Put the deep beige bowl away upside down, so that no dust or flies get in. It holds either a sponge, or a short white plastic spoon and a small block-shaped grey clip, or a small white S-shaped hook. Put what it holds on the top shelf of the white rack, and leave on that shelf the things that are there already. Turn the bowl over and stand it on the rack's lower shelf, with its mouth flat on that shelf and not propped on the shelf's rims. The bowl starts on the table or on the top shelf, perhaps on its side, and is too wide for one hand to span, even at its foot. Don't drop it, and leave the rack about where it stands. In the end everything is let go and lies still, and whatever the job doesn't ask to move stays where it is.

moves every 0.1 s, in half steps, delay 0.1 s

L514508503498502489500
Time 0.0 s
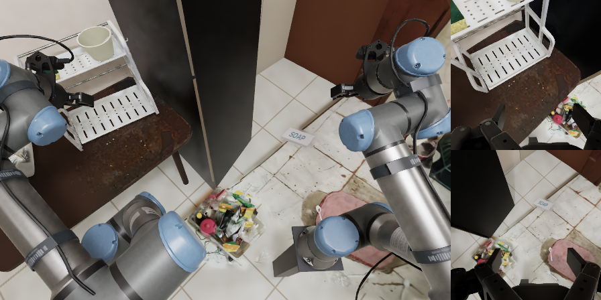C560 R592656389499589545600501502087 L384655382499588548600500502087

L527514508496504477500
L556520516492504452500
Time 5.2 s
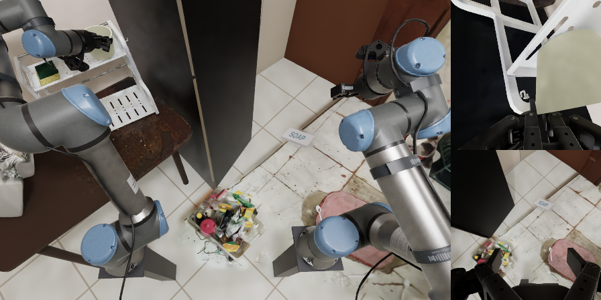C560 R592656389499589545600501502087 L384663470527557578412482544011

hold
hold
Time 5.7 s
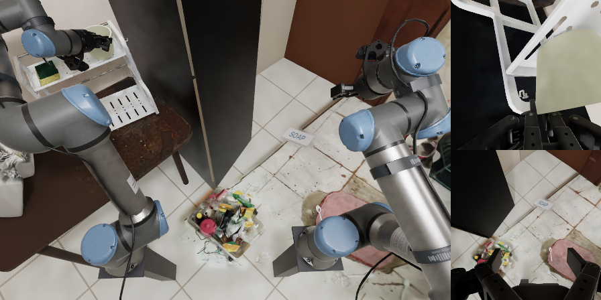C560 R592656389499589545600501502087 L384662470527557578412482544011

L494406504494484487490
L486424510493466474490
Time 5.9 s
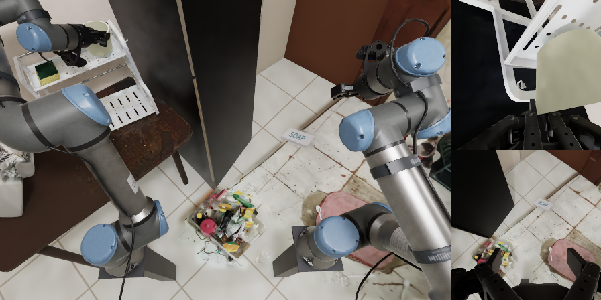C560 R592656389499589545600501502087 L384655470526557578411484542011

L481462512490454464490
L478492513492444457490
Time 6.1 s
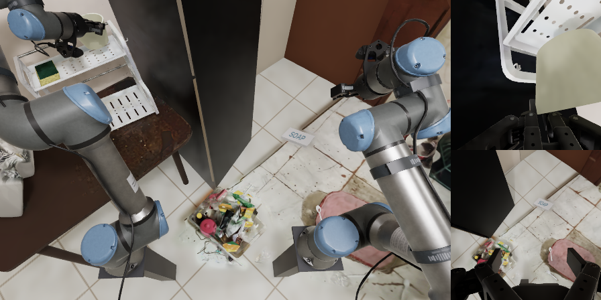C560 R592656389499589545600501502087 L382649472521557580404496528011

L478486513495444456490
L477486511499444455490
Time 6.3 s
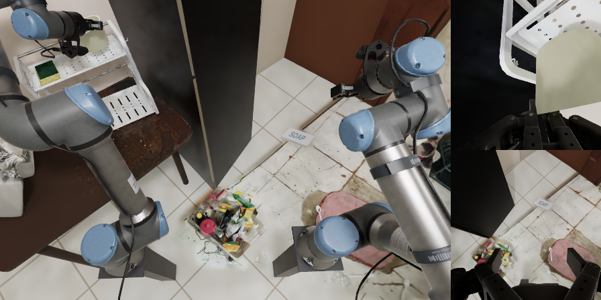C560 R592656389499589545600501502087 L380648473516556581401507515011

L477484511500444453490
L478482509503444452490
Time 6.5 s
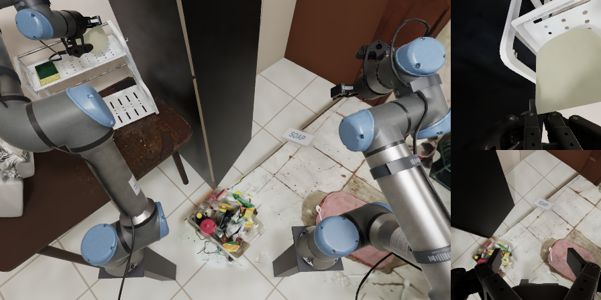C560 R592656389499589545600501502087 L378647474509555583402521497011

L478480509505444451490
L478474509510446450490
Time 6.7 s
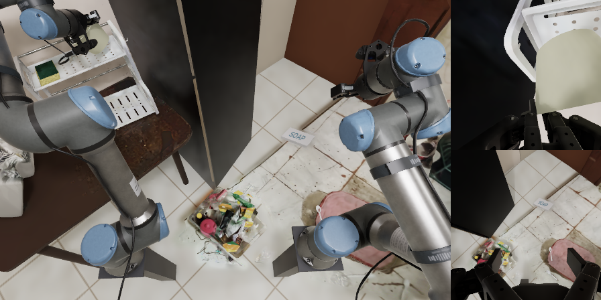C560 R592656389499589545600501502087 L376645475503553585408535481011

L478474507512446451490
L479472505515450452490
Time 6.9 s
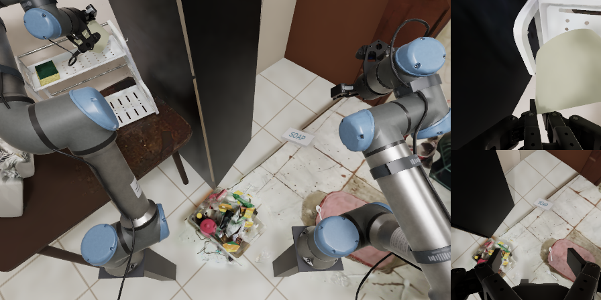C560 R592656389499589545600501502087 L373643476494550586423553464010

L480474503517450453490
L486478503516464463490
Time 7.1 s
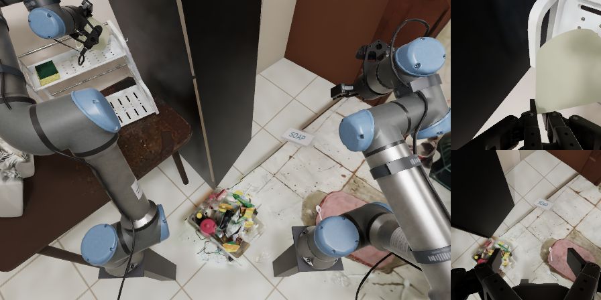C560 R592656389499589545600501502087 L372641476489548587434562458010

L490484503510474474490
L496492501504490489490
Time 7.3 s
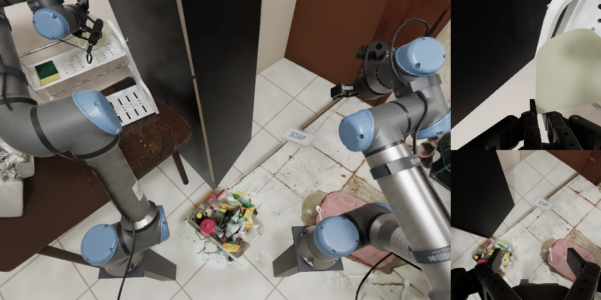C560 R592656389499589545600501502087 L370639476484545588449572454010

L500494500502496494490
hold
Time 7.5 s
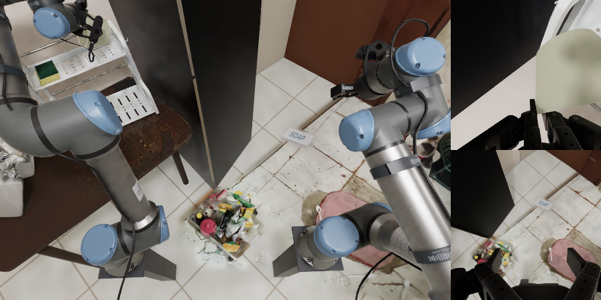C560 R592656389499589545600501502087 L370638476483545588451574453010

hold
hold
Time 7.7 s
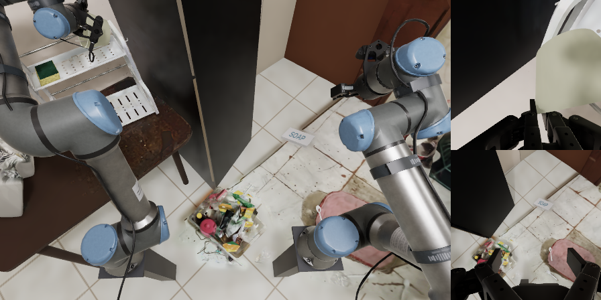C560 R592656389499589545600501502087 L371638476484545588451574454010

hold
hold
